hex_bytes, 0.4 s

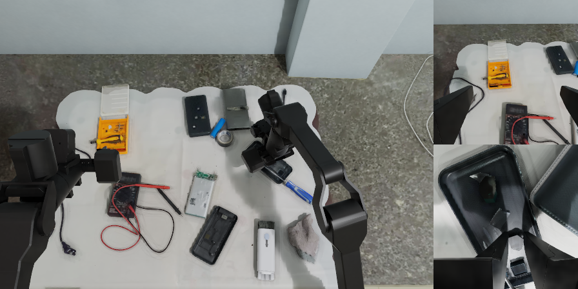R 157 905 408, -1 100 1, 90 0 43, 12. L -277 631 305, -1 63 77, 100 1 0, 86. Camera 924, 0 89 45, 100 0 0

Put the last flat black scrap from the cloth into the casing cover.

7F67FA7E28047F8811AAF800800800800800800000
